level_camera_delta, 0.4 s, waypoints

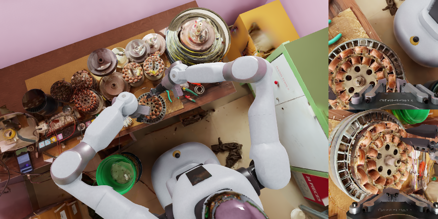R -97 1238 266, -61 76 -23, -68 -65 -35, 0. L -93 1240 158, 26 97 -5, -20 0 -98, 20. Camera 1735, 0 99 16, 100 0 0

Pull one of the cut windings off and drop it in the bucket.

R504506500501500498500 L500500500500500500480
